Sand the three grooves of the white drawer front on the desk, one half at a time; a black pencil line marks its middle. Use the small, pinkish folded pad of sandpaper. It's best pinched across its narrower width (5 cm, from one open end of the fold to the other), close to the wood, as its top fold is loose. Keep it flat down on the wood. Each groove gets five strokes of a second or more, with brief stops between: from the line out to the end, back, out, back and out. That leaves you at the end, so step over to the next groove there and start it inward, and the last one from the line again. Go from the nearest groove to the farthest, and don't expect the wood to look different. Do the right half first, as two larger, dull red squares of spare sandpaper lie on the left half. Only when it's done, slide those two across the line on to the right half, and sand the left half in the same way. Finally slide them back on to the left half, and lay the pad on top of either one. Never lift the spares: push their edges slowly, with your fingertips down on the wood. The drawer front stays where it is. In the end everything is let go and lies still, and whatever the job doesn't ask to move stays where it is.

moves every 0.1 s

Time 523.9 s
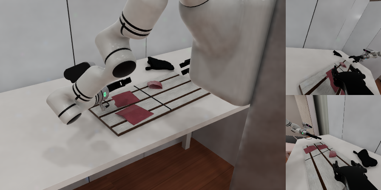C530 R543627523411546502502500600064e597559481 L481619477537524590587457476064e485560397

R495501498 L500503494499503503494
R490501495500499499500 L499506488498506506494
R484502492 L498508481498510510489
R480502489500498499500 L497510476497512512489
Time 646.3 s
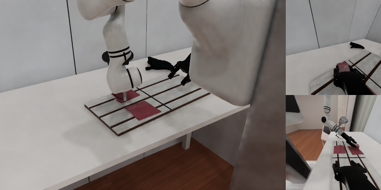C530 R532622487437559450438500578063e580527502 L480630489488553584599500514048e477535423

R498500497 L507506504
L505509504
L507510503
L506509502
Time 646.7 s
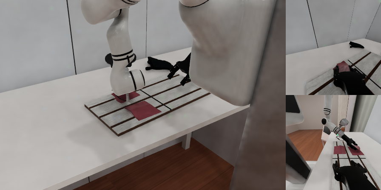C530 R532622487437559449437500578063e580527502 L482633491488553584599500514048e479537424

L504507501
L503506501
L503506502
L503505501
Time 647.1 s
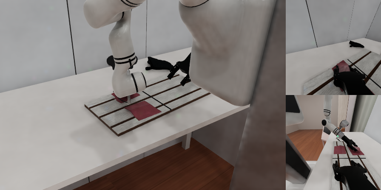C530 R532622487437559449437500578063e580527502 L483635492488553584599500513048e480539423

L502505500e497505494
L501505500e496506492
L499504498
L498501499
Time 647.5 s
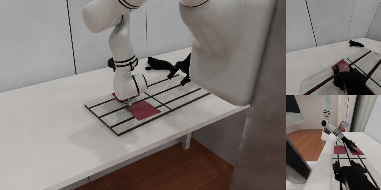C530 R532622487437559449437500578063e580527502 L483636491488553584599500514048e480541421

hold
hold
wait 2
L500500500500501500517
L500500500500501500517
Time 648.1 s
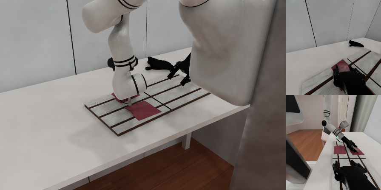C530 R532622487437559449437500578063e580527502 L483636491489553584599500513051e480541421

L500493496500500500512
L501486493
L501476491
L499470489
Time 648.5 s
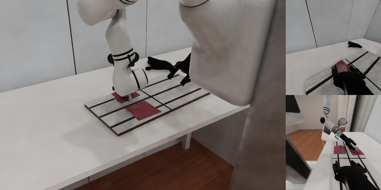C530 R532622487437559449437500578063e580527502 L484630488489554584599500513063e477536422

L499467489
L498467490
L498480495
L498492499
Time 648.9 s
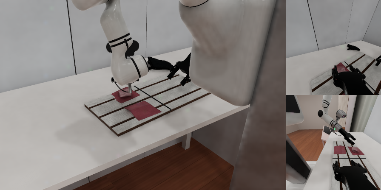C530 R532622487437559449437500578063e580527502 L484620485489553584599500513063e473528424

hold
hold
hold
hold
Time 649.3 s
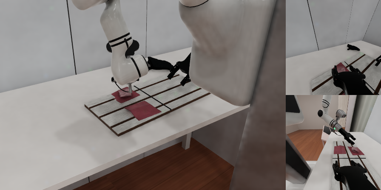C530 R532622487437559449437500578063e580527502 L484620484489553584599500513063e473528424

hold
hold
hold
hold
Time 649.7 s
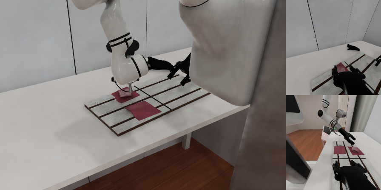C530 R532622487437559449437500578063e580527502 L484620484489553584599500513063e473528424

hold
hold
hold
hold
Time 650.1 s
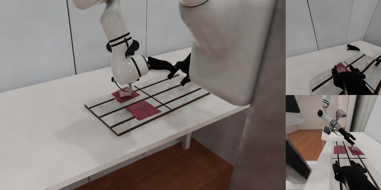C530 R532622487437559449437500578063e580527502 L484620484489553584599500513063e473528424

hold
hold
hold
hold
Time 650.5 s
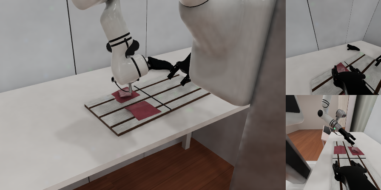C530 R532622487437559449437500578063e580527502 L484620484489553584599500513063e473528424

done
